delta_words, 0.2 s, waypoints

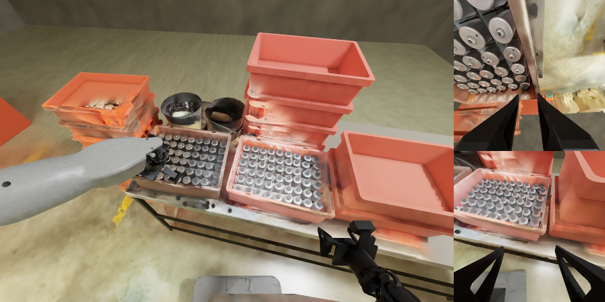R 336 576 124, 2 60 80, 100 -1 -2, 89. L -292 581 337, -42 90 15, -36 -1 -93, 32. Base. Camera 743, 0 80 60, 100 0 0

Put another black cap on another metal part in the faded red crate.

R tipaway 0 L right 15 up 5 near 13 cw 8 tipright 1 open 1 B500500500
